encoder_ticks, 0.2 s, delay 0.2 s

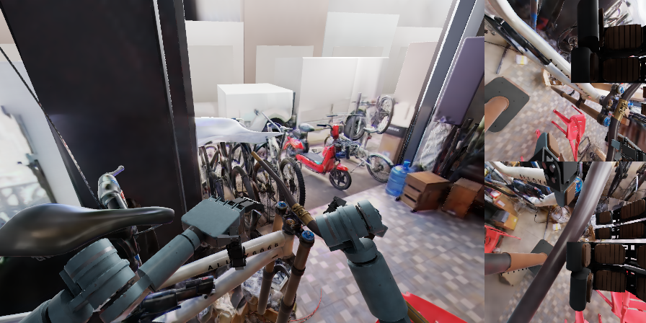R joints 134 -106 71 96 -51 -113 -126, 429 -401 1200, -6 64 -77, -14 75 64, 55, tips -74 -69 112, -85 -135 118, -62 -146 116, -14 -81 61, 5 -92 53. L joints -144 -95 -32 86 -2 -32 141, 424 -108 1280, -2 -14 -99, 89 -45 5, 143, tips -81 48 120, -116 207 90, -91 219 86, -12 82 60, 8 92 52. Torso joints 371. Base. Head -15 25. Camera 43 -13 1697, 87 -23 -44, -26 -96 -1
3578,836,2856,3139,1469,764,610,55,-74,-69,112,-85,-135,118,-62,-146,116,-14,-81,61,5,-92,53,414,968,1681,3024,2022,1687,3657,143,-81,48,120,-116,207,90,-91,219,86,-12,82,60,8,92,52,371,0,0,2048,1877,2334

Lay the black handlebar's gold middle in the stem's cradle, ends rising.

3533,837,2766,3106,1387,793,634,58,-74,-69,112,-85,-134,118,-62,-145,116,-14,-81,60,5,-92,53,414,968,1681,3024,2022,1687,3657,145,-81,48,120,-116,207,91,-90,219,86,-12,82,60,8,92,53,371,0,0,2048,1877,2335
